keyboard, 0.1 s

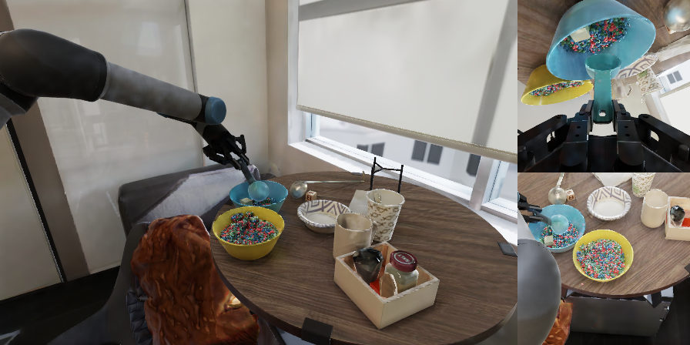R -65 307 831, 60 46 -66, 80 -29 52, 20. Camera 462, -1 38 92, 100 4 0

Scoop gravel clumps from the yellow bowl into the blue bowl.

> f1 w1 k1 x20
